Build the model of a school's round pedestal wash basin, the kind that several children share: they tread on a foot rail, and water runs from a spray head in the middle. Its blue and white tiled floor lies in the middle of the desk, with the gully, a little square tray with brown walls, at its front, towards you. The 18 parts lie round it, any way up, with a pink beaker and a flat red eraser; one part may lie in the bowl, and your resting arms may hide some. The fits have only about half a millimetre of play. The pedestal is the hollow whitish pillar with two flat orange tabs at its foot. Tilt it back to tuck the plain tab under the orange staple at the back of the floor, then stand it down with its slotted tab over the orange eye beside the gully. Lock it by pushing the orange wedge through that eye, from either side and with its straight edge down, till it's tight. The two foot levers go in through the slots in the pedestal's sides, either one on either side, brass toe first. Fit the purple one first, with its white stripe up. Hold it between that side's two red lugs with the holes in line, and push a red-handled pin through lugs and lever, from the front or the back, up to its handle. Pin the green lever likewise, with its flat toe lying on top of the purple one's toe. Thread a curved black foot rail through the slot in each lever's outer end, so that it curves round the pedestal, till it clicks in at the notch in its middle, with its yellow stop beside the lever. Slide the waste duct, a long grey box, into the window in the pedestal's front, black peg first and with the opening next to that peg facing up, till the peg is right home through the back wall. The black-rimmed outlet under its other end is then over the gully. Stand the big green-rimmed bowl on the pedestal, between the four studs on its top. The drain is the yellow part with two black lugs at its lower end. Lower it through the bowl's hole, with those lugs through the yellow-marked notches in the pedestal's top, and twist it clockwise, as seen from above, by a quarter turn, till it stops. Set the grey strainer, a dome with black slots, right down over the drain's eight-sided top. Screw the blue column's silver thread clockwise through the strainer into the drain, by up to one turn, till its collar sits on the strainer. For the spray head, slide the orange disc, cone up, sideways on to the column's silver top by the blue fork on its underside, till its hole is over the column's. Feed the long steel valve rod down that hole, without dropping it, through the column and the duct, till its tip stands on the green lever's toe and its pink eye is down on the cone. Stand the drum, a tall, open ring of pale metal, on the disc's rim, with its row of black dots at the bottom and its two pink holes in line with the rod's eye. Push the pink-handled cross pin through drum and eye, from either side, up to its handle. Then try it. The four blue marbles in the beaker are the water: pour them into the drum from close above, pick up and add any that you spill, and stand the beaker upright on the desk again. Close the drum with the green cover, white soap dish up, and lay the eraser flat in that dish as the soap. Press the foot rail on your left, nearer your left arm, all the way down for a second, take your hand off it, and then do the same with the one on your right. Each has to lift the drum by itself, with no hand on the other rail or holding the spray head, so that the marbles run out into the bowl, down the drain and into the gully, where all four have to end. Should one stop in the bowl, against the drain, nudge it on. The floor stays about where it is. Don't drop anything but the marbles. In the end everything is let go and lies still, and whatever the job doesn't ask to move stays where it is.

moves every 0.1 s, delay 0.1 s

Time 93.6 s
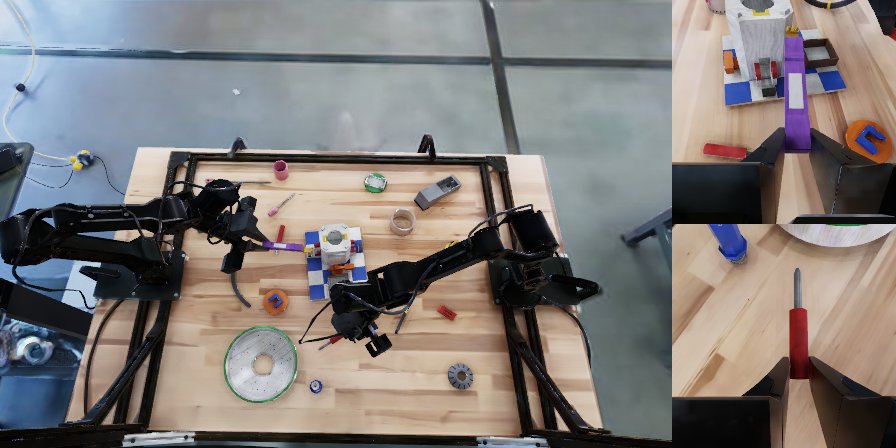C565 R508746292460587471448504585012 L460734341575566492492496400016

R498499503498507501490 L491510499501495502490
R499501503498508500490 L491511500502494501490
R498500504498509500490 L491512501502494502490
R498500505499509500490 L491512501502494502490
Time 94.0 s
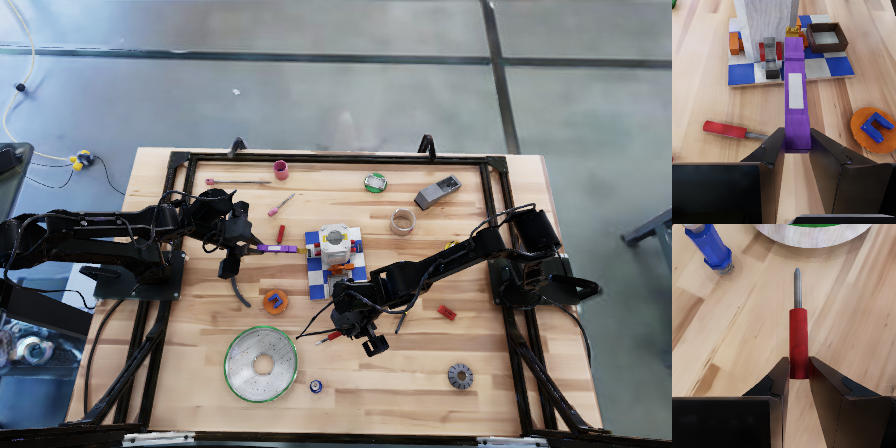C565 R507746293456586473457506590012 L456738341573568499500498400016

R498500504499507500490 L494508500501495501490
R498500504498509500490 L497510501501495501490
R497500506498512501490 L499512503501494501490
R497499505498513501490 L499515503501494502490
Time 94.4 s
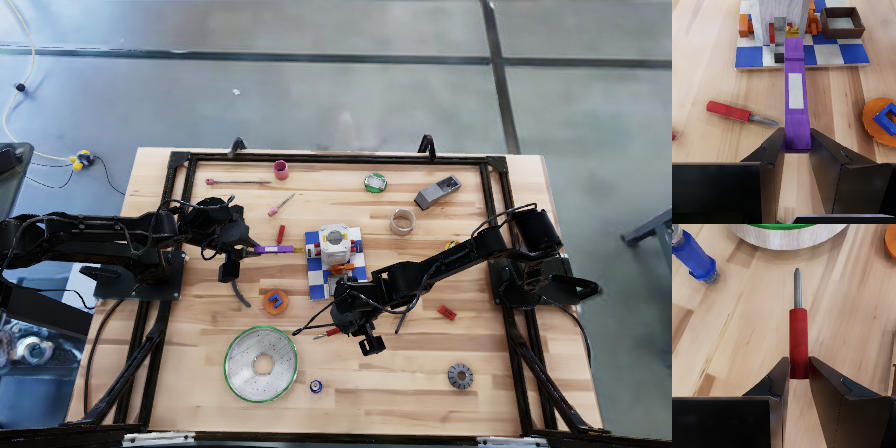C565 R506746295452585478470508595012 L455742341572569505507500400016

R496500507498515501490 L503514502501495501490
R495499508497517501490 L507512501
R497500506497512500490 L506507501
R497499506497513501490 L505507502
